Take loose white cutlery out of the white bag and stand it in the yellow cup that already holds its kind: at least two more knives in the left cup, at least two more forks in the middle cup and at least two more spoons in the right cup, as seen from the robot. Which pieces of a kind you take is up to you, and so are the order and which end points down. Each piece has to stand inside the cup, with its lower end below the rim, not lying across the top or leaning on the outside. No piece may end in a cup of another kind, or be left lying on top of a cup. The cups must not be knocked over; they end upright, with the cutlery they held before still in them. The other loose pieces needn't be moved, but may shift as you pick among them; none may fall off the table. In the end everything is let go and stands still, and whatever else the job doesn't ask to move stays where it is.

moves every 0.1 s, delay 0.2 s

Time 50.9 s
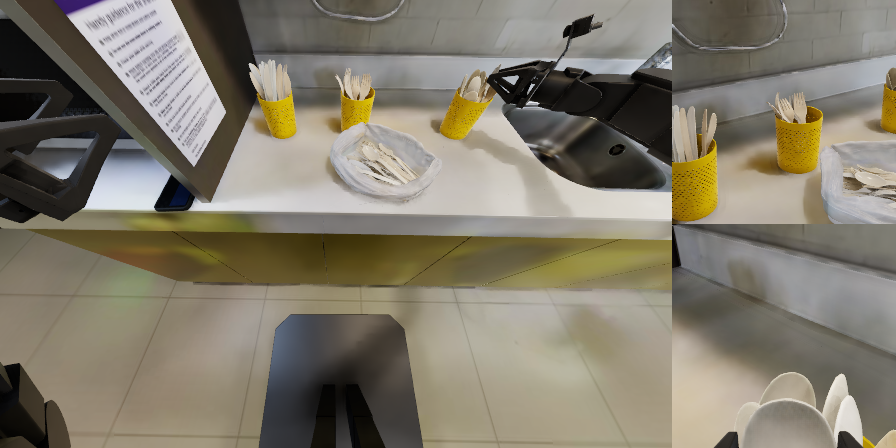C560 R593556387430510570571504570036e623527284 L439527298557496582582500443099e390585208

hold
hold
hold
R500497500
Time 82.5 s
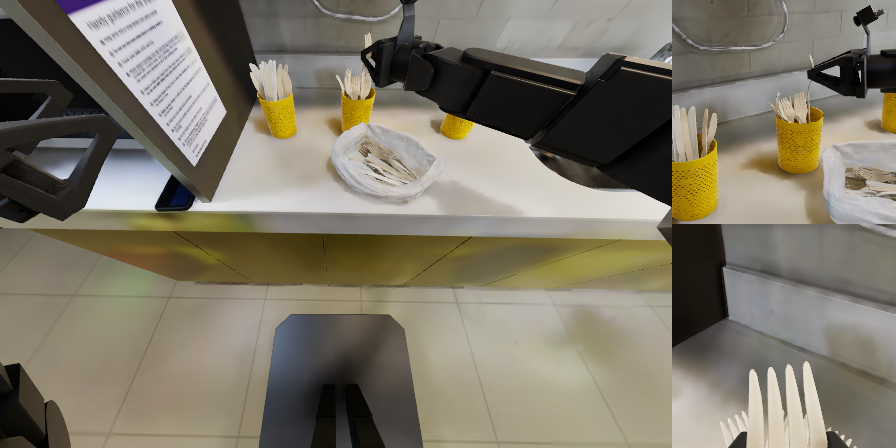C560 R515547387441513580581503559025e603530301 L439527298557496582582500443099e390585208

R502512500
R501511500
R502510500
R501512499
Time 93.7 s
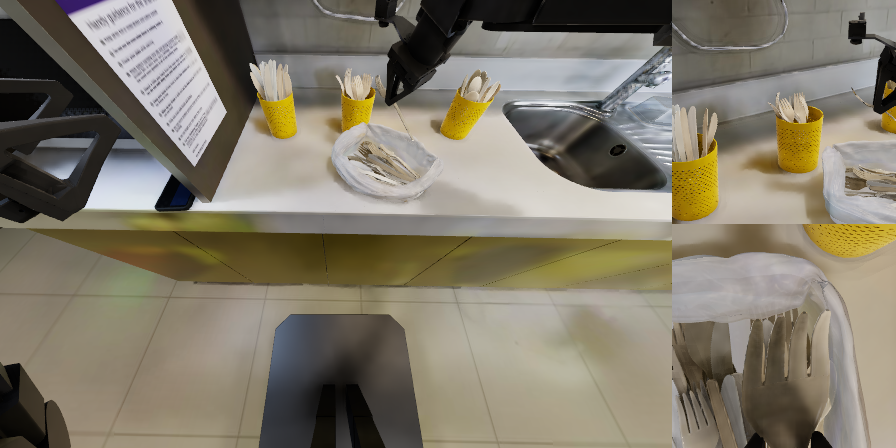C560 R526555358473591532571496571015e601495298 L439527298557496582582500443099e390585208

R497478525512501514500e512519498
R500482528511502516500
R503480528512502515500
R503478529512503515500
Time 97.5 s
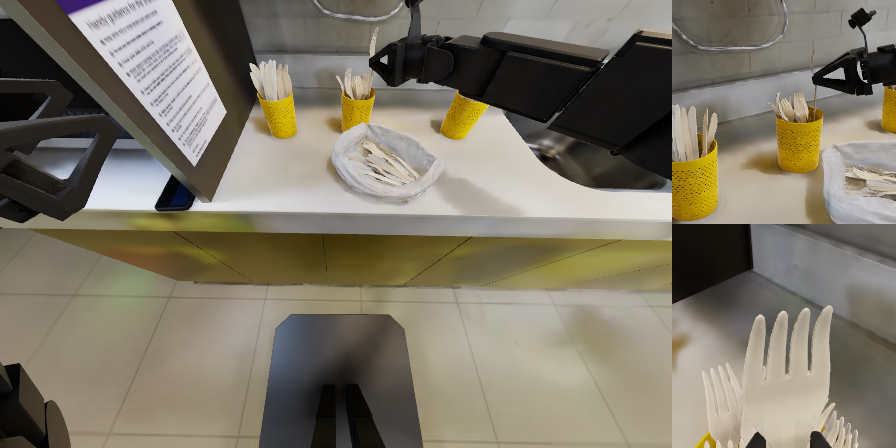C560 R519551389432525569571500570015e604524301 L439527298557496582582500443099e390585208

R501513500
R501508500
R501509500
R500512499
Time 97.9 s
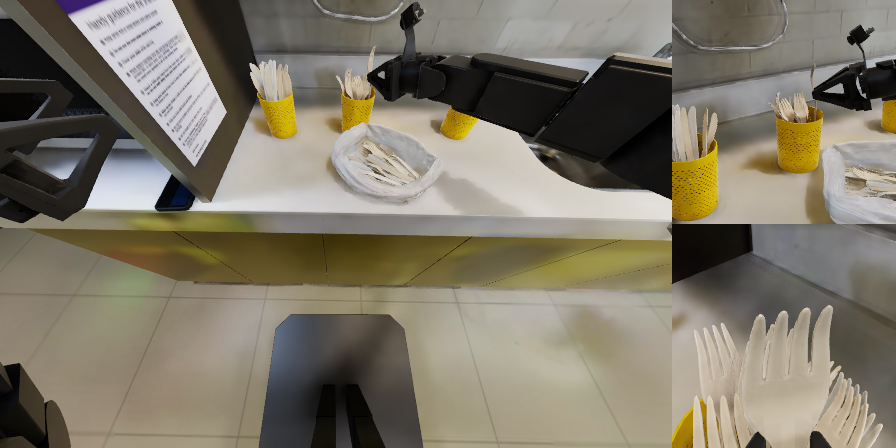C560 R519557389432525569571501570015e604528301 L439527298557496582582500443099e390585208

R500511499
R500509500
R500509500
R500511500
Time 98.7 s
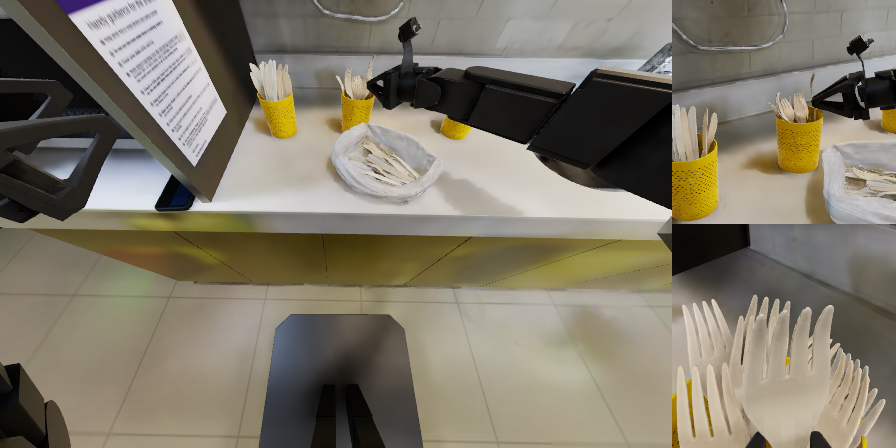C560 R519562389432524569571501570016e603531301 L439527298557496582582500443099e390585208

R500503499
R500504499
R500503499
hold
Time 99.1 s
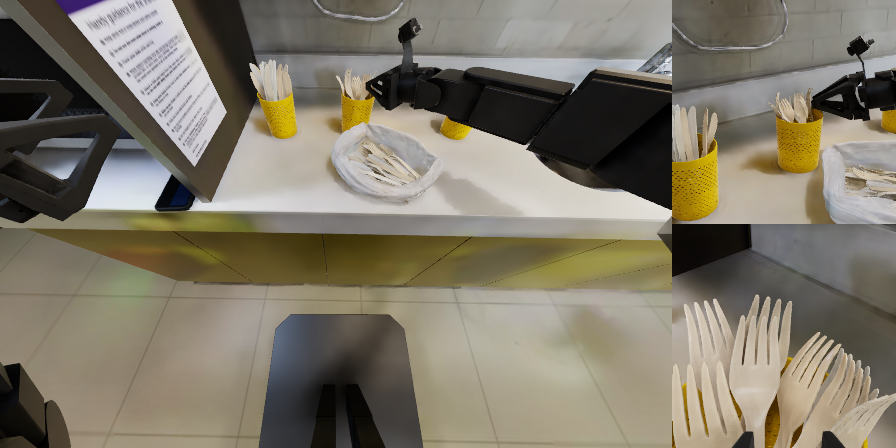C560 R519562389431524569571500571022e603531301 L439527298557496582582500443099e390585208

hold
hold
hold
hold
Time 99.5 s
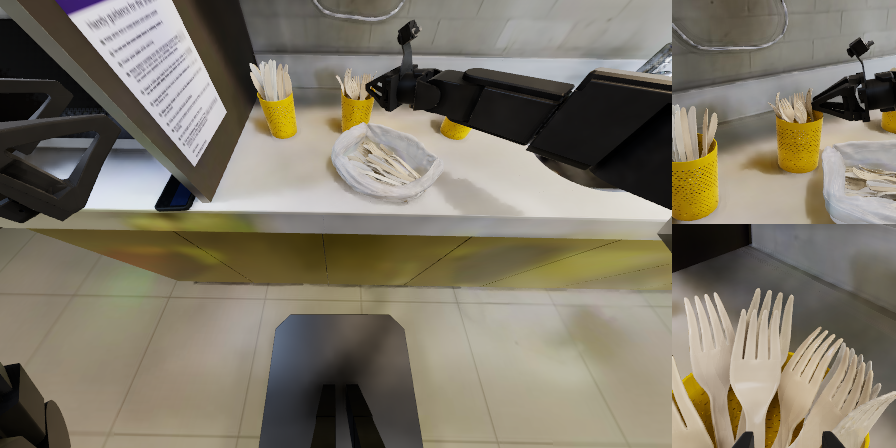C560 R519562389431524569571500571022e603531301 L439527298557496582582500443099e390585208

R510497490
R520495481
R529479471500500500537
R534465468500500500537
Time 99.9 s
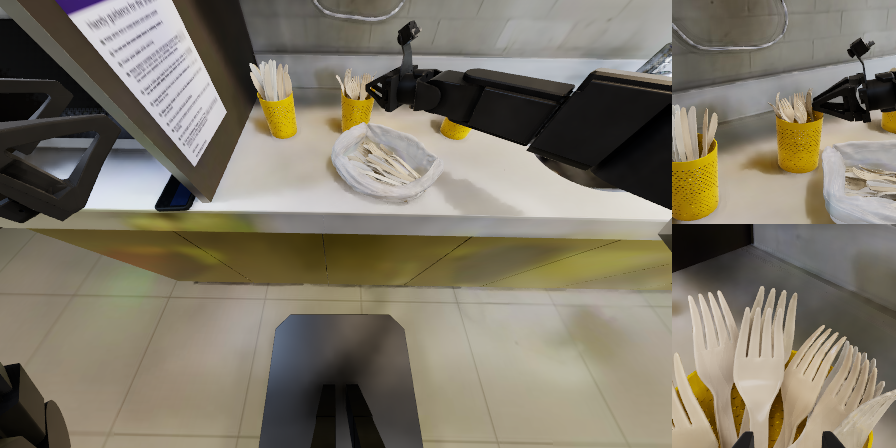C560 R520562388431524568570500571022e605530300 L439527298557496582582500443099e390585208

R528451466501499501524
R523439468503499502506
R512454479503498502500e521489479
R503476489503498501500e510499490
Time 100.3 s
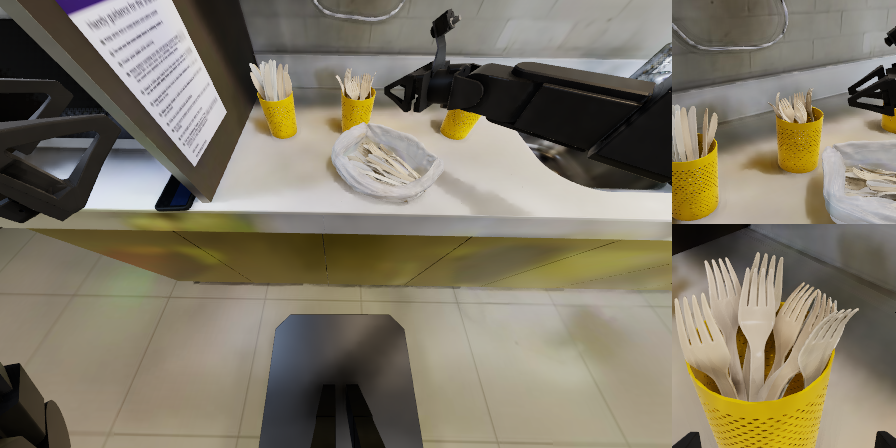C560 R533555377433528568571500570058e617526290 L439527298557496582582500443099e390585209

R498491496
R497497495
R497497495
R497497495
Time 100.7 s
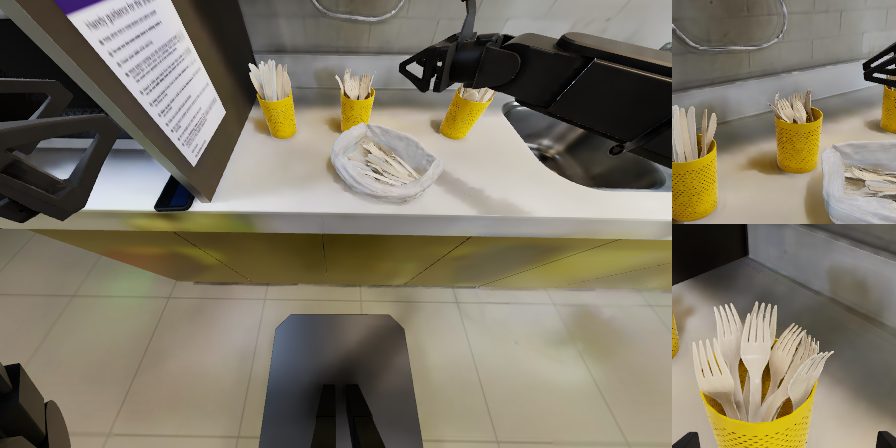C560 R536546375433525570572499570059e622524286 L439527298557496582582500443099e390585208

R498497497
R499498498
hold
hold
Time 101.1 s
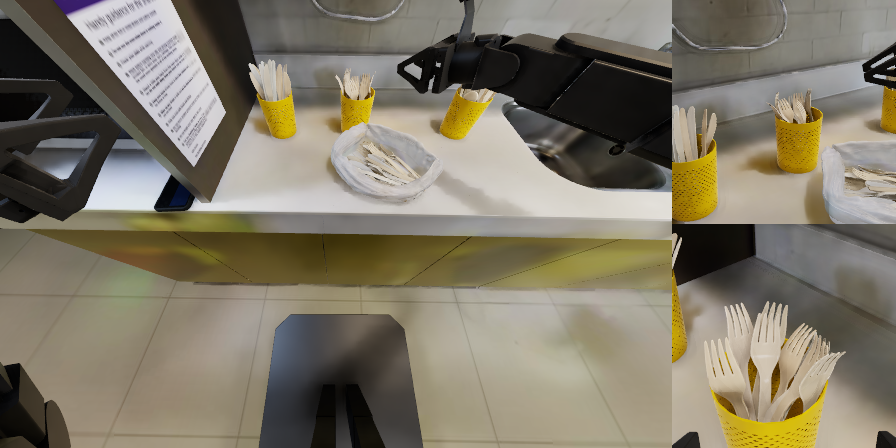C560 R535546373432525569571499571059e622524286 L439527298557496582582500443099e390585208

hold
hold
hold
hold
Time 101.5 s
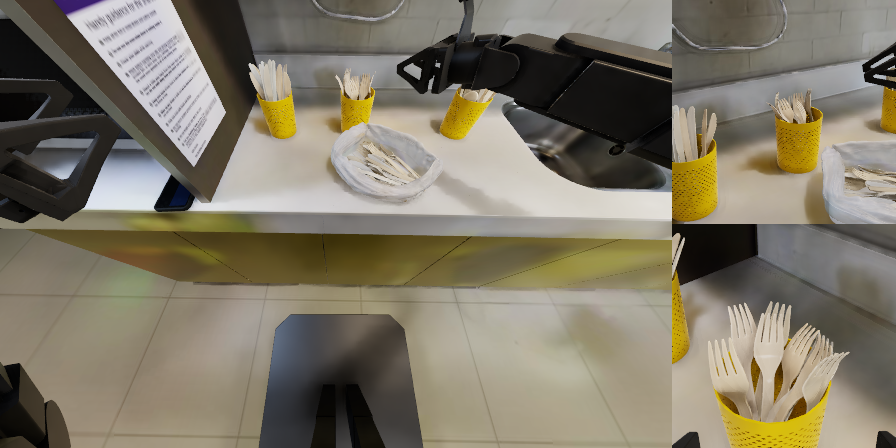C560 R535546373431525568570499571059e622524286 L439527298557496582582500443099e390585208

hold
hold
hold
hold
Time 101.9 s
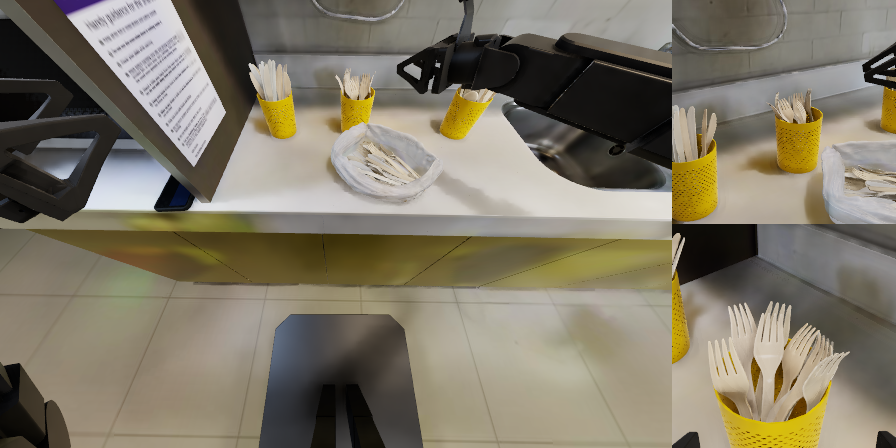C560 R535546373431525568570499571059e622524286 L439527298557496582582500443099e390585208

hold
hold
hold
hold
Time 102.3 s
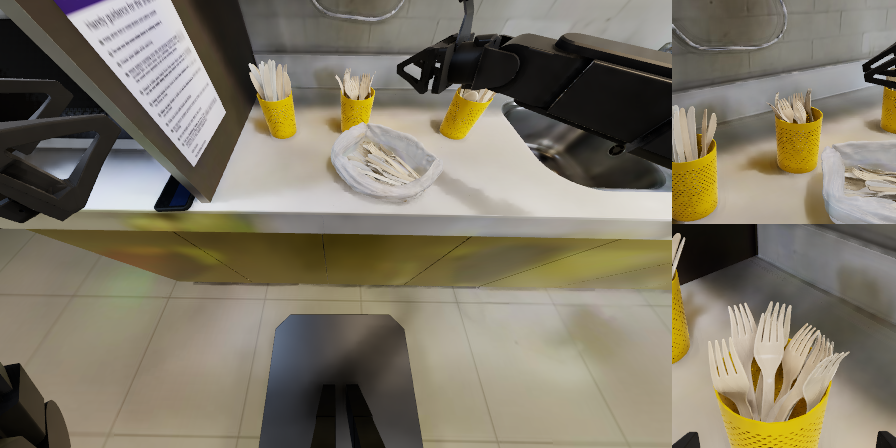C560 R535546373431525568570499571059e622524286 L439527298557496582582500443099e390585208

done
